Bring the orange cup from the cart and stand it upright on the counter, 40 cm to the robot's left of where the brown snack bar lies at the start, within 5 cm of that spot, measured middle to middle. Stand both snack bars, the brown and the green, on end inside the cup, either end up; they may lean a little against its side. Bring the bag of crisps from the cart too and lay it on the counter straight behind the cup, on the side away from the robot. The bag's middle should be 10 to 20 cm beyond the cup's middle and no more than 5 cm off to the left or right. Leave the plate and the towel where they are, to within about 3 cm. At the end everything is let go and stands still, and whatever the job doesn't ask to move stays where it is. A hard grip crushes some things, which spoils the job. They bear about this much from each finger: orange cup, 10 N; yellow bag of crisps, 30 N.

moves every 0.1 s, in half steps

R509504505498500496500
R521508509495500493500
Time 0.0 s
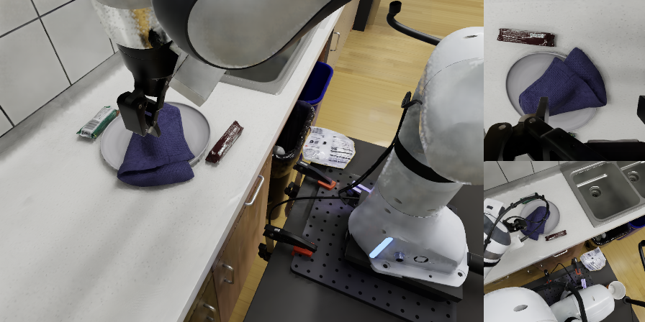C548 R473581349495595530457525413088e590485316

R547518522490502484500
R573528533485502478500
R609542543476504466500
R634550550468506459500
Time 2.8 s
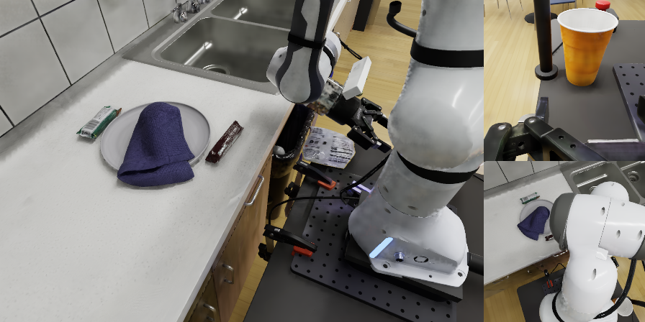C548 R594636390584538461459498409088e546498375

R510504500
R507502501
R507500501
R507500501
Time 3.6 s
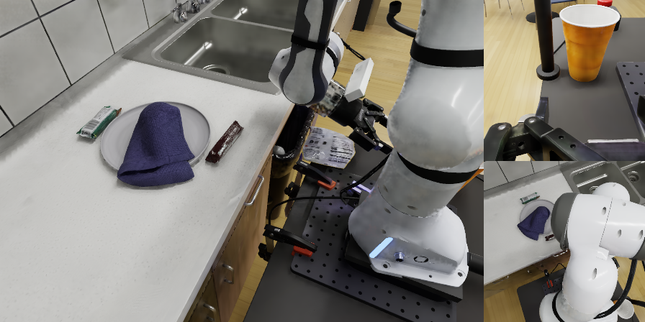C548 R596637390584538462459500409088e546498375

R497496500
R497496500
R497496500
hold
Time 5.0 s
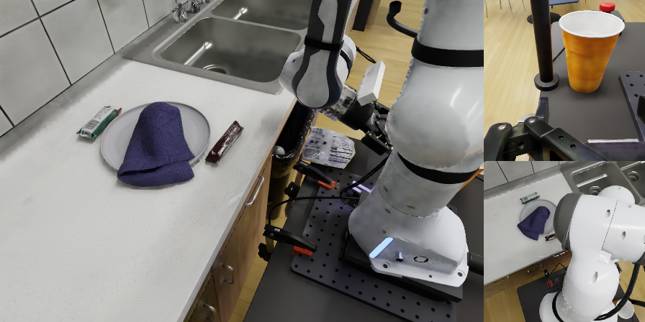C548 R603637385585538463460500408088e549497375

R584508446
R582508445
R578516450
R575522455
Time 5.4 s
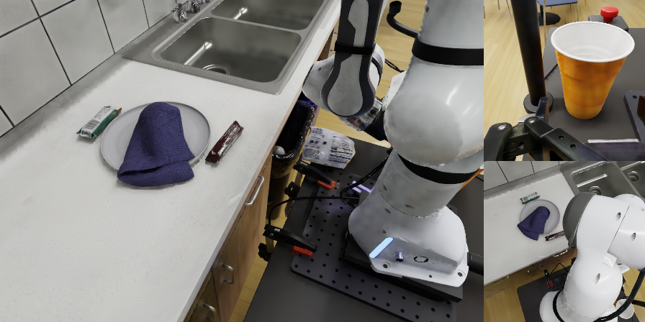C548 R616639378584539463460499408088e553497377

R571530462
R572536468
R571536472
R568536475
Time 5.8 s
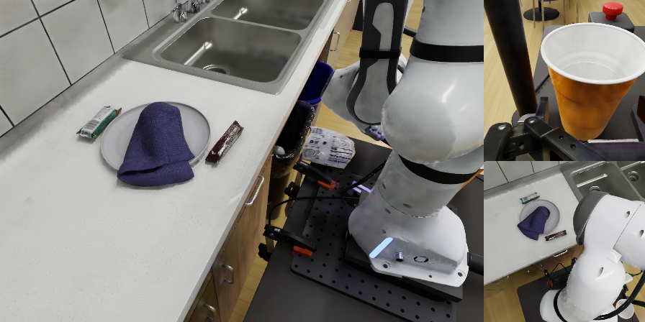C548 R624642373583541463460500409088e556498380

R558528482
R546522488
R531516497
R522510505
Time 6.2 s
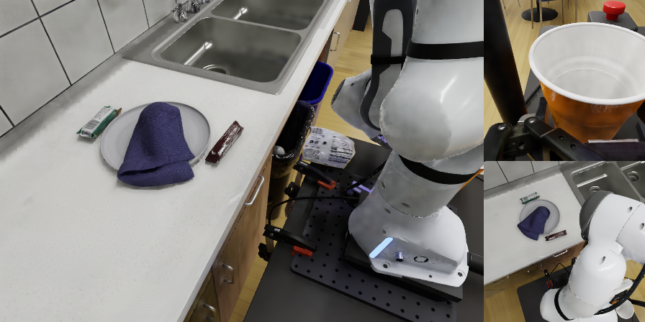C548 R630645369583540462459499409088e556502385

R517502511501500496493
R516494512501500496493
R514476514501500496495
R514460514
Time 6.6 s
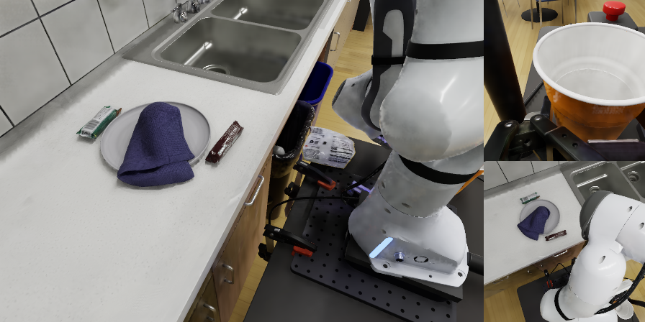C548 R630645369583540462459500409081e556501384

R508440516
R499422514
R479408519
R461402523
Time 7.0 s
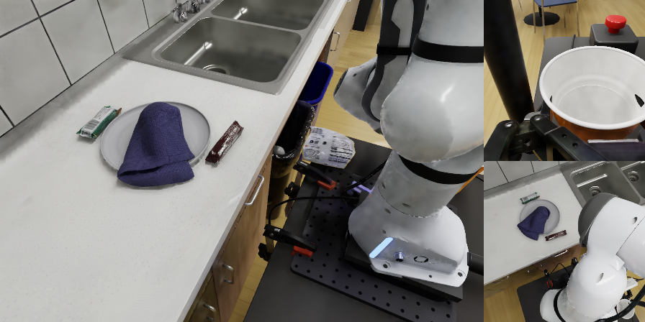C548 R631639370584539463459501409081e560496378

R443406526
R432414525
R437432519
R449446513
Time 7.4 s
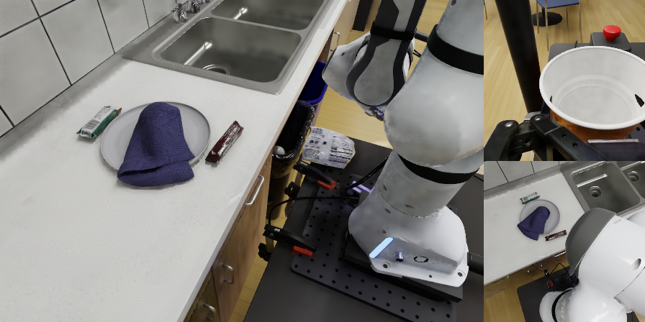C548 R623628375584540464460502408081e565487363

R468462505
R483474499494502498500
R491480495494504498500
R494482495494504495500
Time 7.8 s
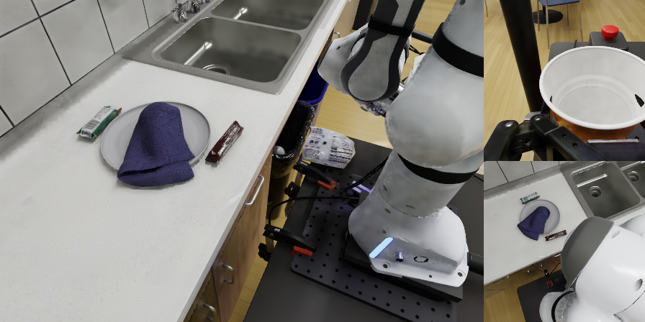C548 R620626376584542465461502408081e567485358

R495482496494504495500
R494482498494504495500
R493486502
R495490506
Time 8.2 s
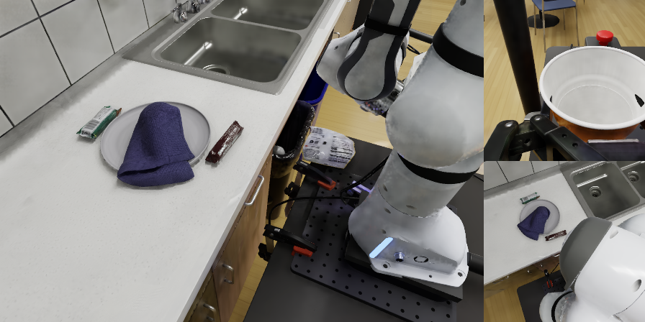C548 R619624375584539463459500409081e567485358

R499494507
R501498506
hold
hold
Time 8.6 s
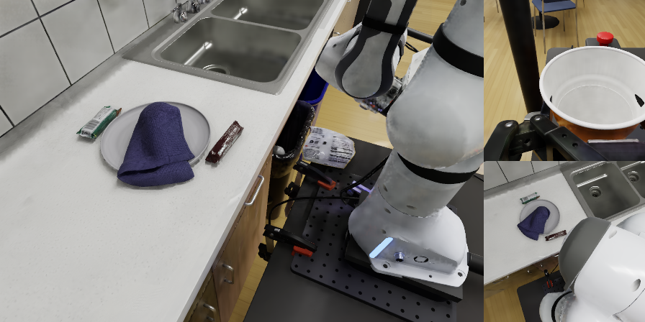C548 R619623376584539462459500409081e566485358

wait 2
R494496501
R486492504
R463478511500502500500
R441464519
R408448529502504501500
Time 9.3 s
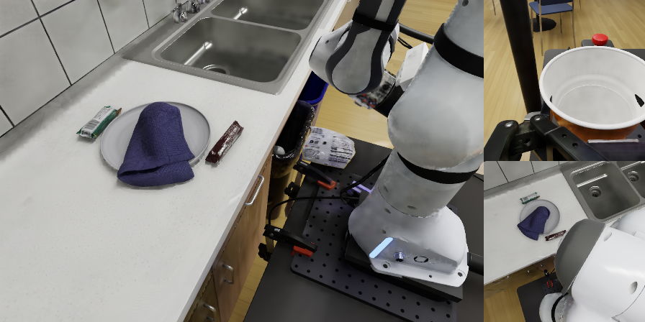C548 R615621376584538461458500409081e566485357

R383436535503508502500
R360438531503512502500
R348442527503516502500
R335456517502520501500
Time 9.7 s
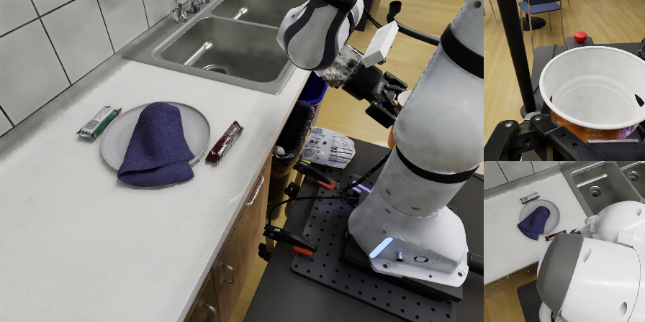C548 R593611380580539455451500413081e563484352

R329466512500524500500
R323476510500526497500
R320486510499530494500
R318492511502532491500
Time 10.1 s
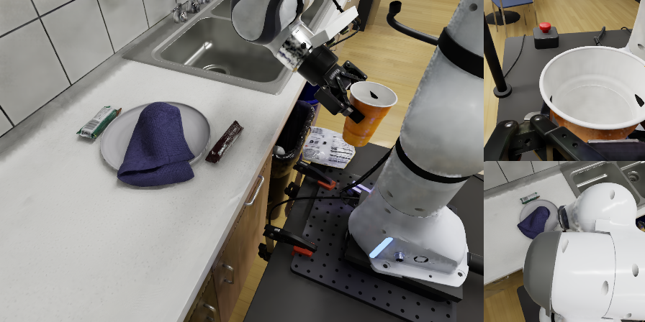C548 R565606379572542444440497420081e556485353

R316496512502532488500
R317498502502536488500
R318500491502538488500
R330506467502542488500
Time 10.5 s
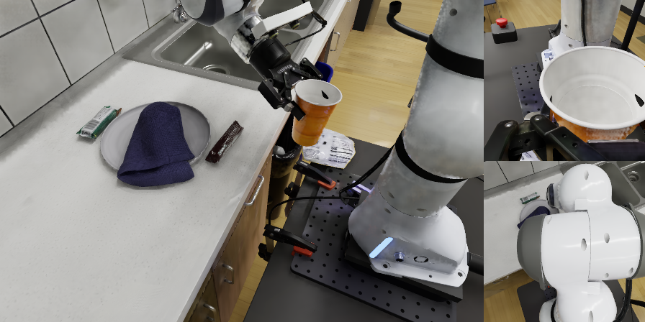C548 R536603376560541432427495432081e546490358

R342508448503546487500
R358512418503550487500
R369514398503554487500
R377516382503556487500
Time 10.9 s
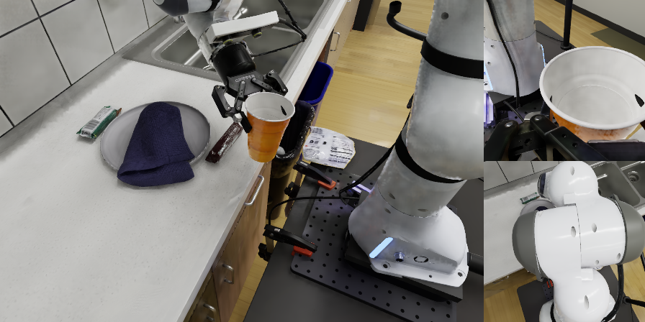C548 R512602362542538418412495452081e541492359

R383520374504558488500
R387526369507560488500
R391526364509560489500
R390524361512562489500
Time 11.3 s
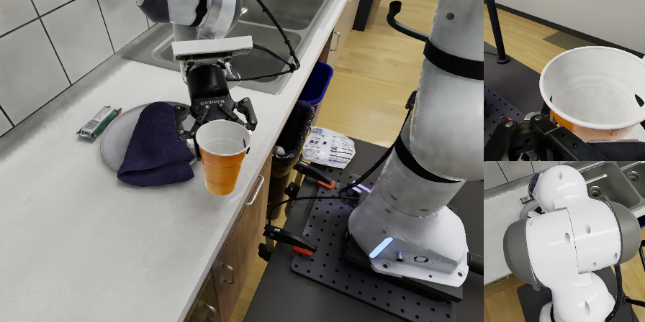C548 R490602341518535408403495478081e541491355

R390522359512564489500
R393522361511562486500
R400524366511562486500
R408534378510556485500
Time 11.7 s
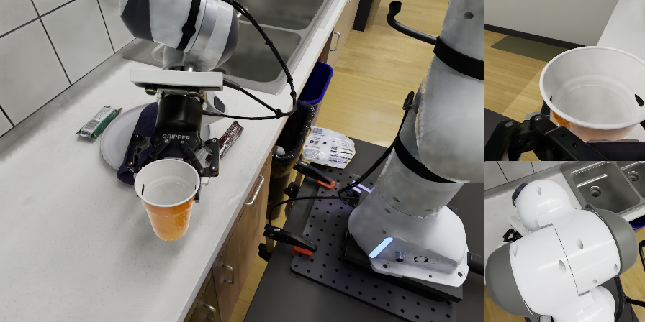C548 R470602317492534406400495507081e544487347

R415542389510550485500
R427556406510542485500
R434566419508534486500
R452578441507526485500
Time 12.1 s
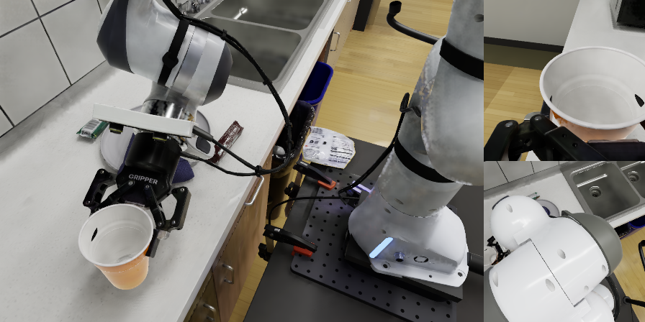C548 R456605299475535410403495525081e543487341

R461590459507520485500
R474598482506514487500
R480602497506512489500
R488594508506508489500
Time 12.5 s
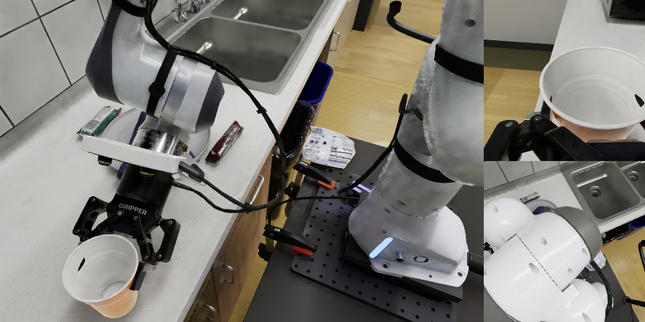C548 R452611293471535411405497530081e537489340

R495586516506506489500
R499570517507506491500
R501558518507506491500
R502548517507504491500
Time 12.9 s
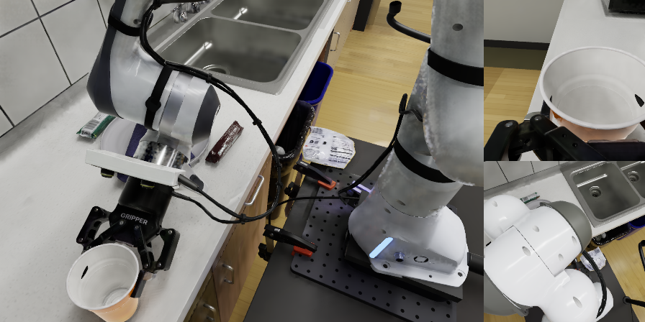C548 R451618292471535411405498531081e532492342

R505542517507504491500
R505540517507504491500
R508540516507504491500
R509540517507504491500
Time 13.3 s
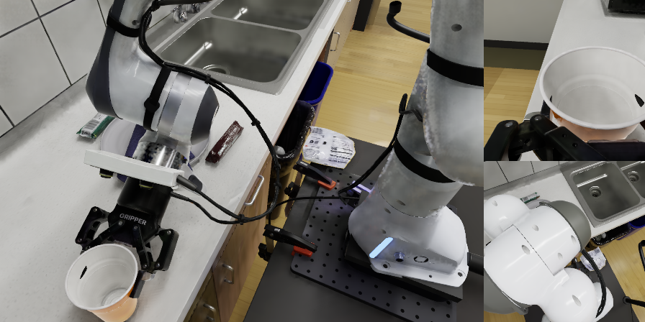C548 R450618292470535411405498531081e531493342

R509540517507504491500
R510534513506504492500
R508524509504502495500
R503512505
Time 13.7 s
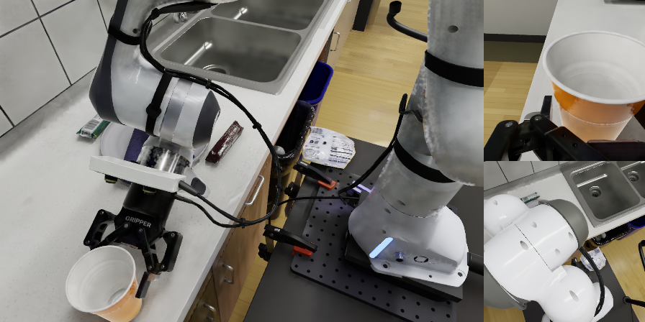C548 R451623294470539413405500532081e530494343

R502502504
R500496503
R499494502
R499494502
R499494502
R499494502
R500494503
R502496501
R502496501
R502496501
R502498501
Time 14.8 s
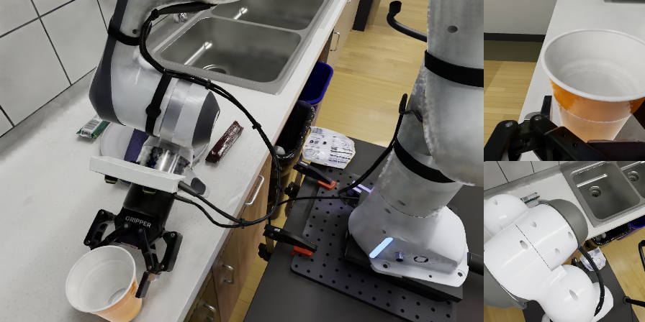C548 R451623294470539413405500532081e529494343

R504498501
R504500501
R504500501
R506500499
R504500498500500497507
R504498498500500497507
R505496504498500499505
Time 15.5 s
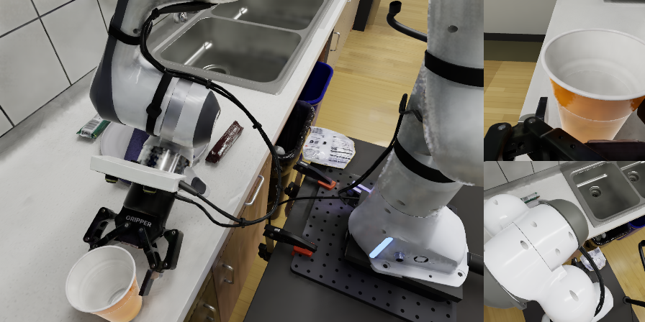C548 R451623295470539413405500533088e530494343

R507494511
R512486527
R518478545
R528464568501498498500
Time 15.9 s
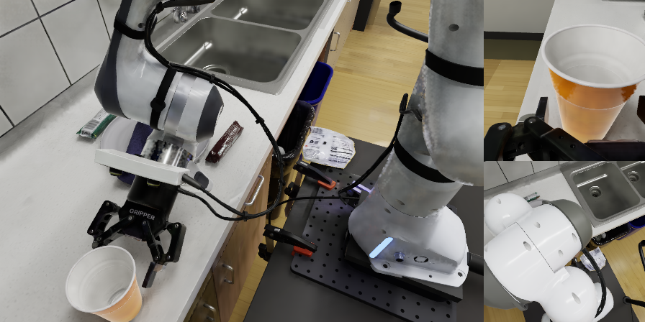C548 R452622299469540414406500533088e532493344

R537454586502500497500
R549444605508500493500
R559438619512502492500
R569432632517504488500
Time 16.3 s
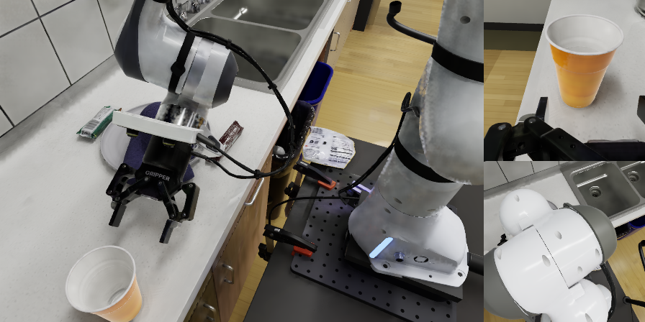C548 R457618313470544416406500534088e539489345

R576430639521504486500
R580434643525506484500
R582440644528506484500
R584456649528508484472
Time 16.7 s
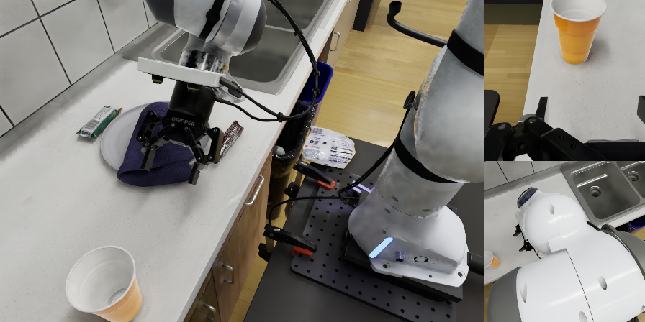C548 R469609339470559425407501537086e556483342

R586468653531508484472
R585488657531508484475
R582502657531508484484
R578512659531508484494
